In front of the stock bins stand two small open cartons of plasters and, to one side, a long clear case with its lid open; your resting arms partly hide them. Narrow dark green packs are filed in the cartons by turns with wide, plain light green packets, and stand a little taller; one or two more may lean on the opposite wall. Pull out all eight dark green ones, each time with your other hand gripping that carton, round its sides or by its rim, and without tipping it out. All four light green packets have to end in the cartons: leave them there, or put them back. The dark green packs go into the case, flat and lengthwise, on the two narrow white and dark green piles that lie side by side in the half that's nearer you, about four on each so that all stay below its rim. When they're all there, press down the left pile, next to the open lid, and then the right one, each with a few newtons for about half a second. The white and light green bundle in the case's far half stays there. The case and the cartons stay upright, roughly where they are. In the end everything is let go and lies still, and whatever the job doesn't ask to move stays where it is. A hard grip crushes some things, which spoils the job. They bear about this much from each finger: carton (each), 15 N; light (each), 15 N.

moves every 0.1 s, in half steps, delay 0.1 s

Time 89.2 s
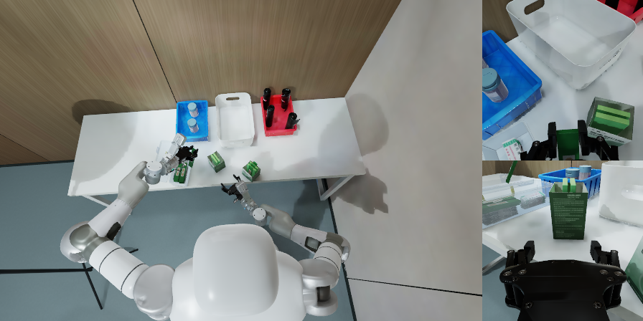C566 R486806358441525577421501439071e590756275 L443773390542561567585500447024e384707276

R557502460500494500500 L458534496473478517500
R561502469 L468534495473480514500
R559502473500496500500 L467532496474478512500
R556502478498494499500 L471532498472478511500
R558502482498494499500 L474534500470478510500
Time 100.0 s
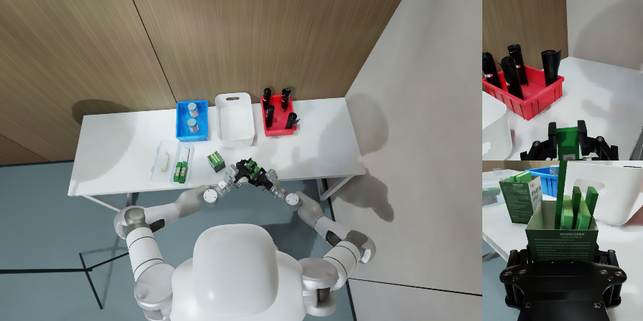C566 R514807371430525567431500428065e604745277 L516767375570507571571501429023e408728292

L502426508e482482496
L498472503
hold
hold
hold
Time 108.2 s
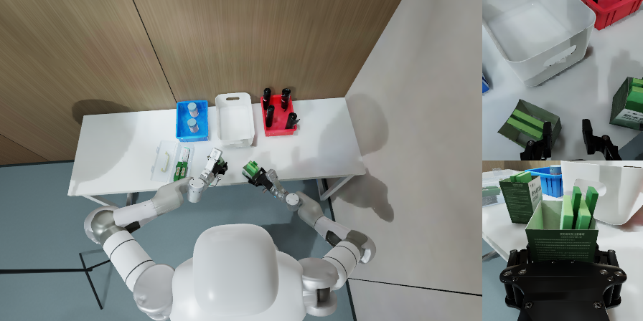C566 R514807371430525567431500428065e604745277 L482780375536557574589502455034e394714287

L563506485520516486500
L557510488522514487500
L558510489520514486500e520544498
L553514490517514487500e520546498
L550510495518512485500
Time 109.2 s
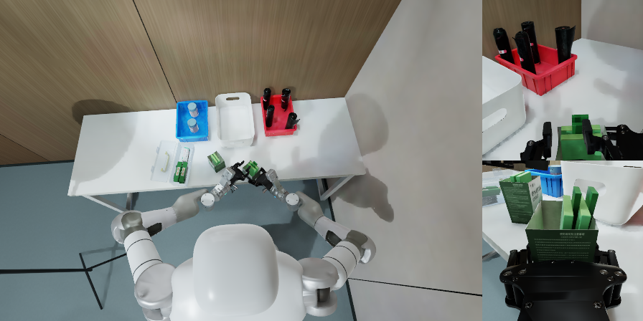C566 R514807371430525567431500428065e604745277 L509783374565514575576502434034e407732289

L529518502508508491500
L518514502505504496500
L513510506
L512510507
L510510506
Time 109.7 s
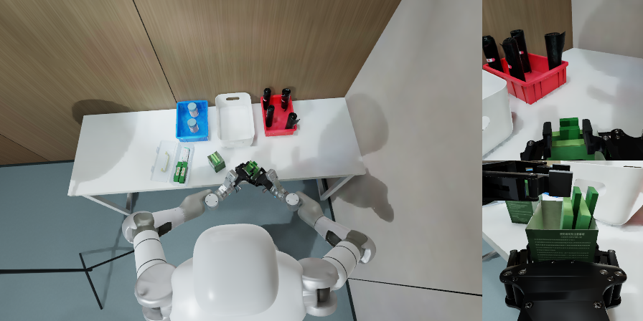C566 R514807371430525567431500428065e604745277 L515787375568507573573502431034e415738290

L510508506
L510508506
L511508505
L508506502
hold
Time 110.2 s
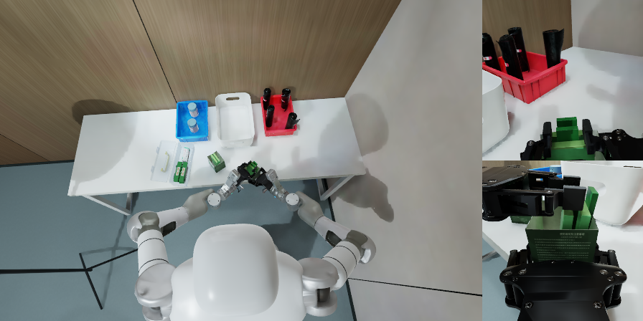C566 R514807371430525567431500428065e604745277 L517789376568507573573502431034e418739290

hold
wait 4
L499498502498500499492
L499498502498500499492
L499498502500500500484
L497498501500500500484
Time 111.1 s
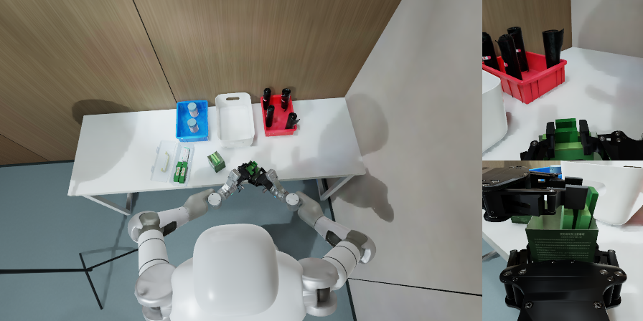C566 R514807371430525567431500428065e604745277 L517789376568507573573501431024e418739290

L501466503500500500486
L503436507500500500492
L504400512503500499492
L503386511502500501492
L505378510
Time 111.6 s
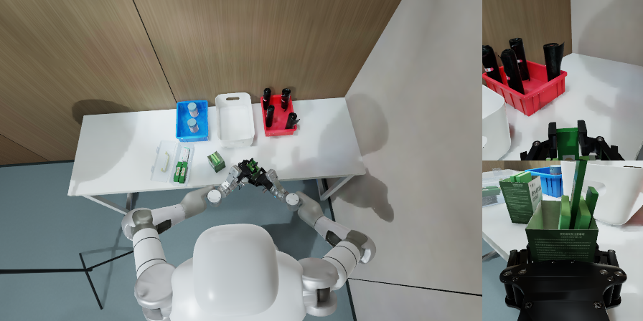C566 R514807371430525567431500428065e604745277 L518773377568508573573501431023e413733292

L505378510e468464502
L503426507e483484497
L498472503
hold
hold
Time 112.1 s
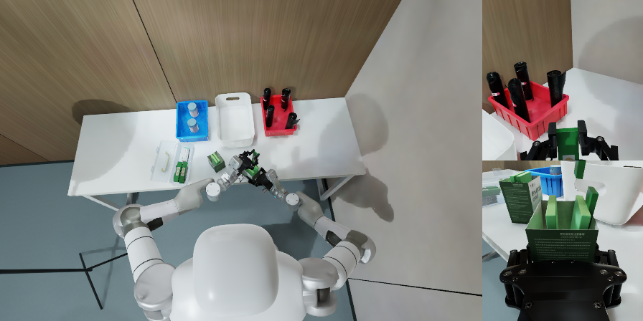C566 R514807371430525567431500428065e604745277 L519758378568507573573502431023e407726292

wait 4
L470502503496496502509
L440504506491494506500
L423504511490490508500
L425500511492490509500
L446500507494494506500
L444502508491492506500
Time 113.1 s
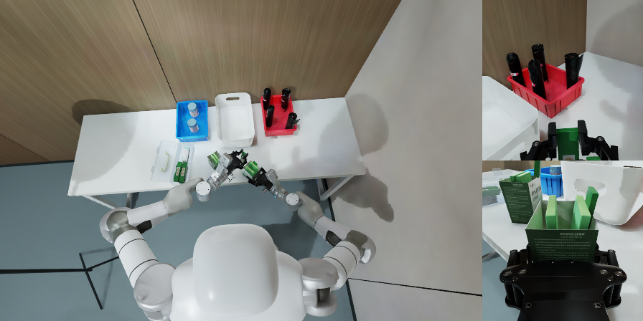C566 R514807371430525567431500428065e604745277 L503760380563517576577501436023e399722288

L435506507488490509500
L443500509493492507500
L444502511493492507500e477494476
L436510508488490509500e475494475
L445510506490490505500
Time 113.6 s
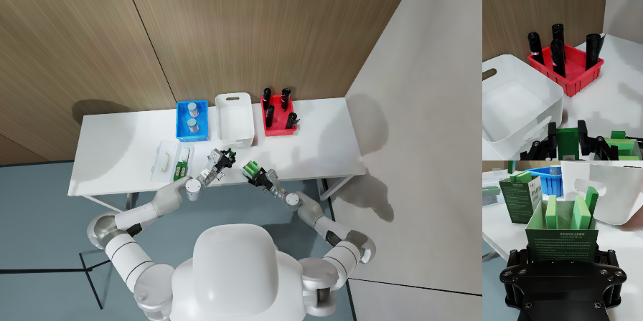C566 R514807371430525567431500428065e604745277 L488763382554530578582501443023e392718283

L446510504489490507500
L438512506485488509500
L450504509491490506500
L453506509489490507500
L440516506483488508500
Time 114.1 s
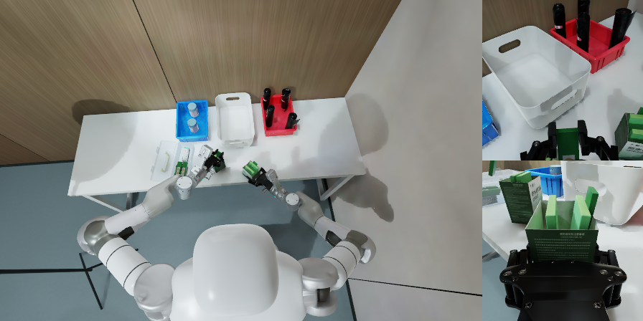C566 R514807371430525567431500428065e604745277 L475767383545544578587501450023e388715279

L450504509489490507500
L450510509487488506500
L440516510481486507500
L454508510489490507500
L456506511489490507500
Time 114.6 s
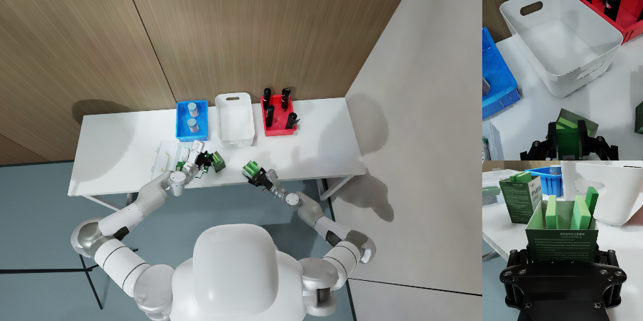C566 R514807371430525567431500428065e604745277 L461771384533557575591501459023e386712278

L444520508479486508500e500502500
L456510511487488506500e501504498
L463512508488490504500
L456524503480488506500
L444522511477484507500
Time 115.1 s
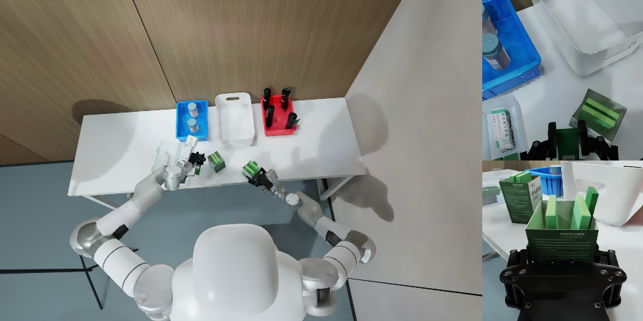C566 R514807371430525567431500428065e604745277 L450776385523569568595500468024e386712278

L449520511478484505500
L450524509478484505500
L453526509476486504500
L459526510476486504500
L460524511478486505500
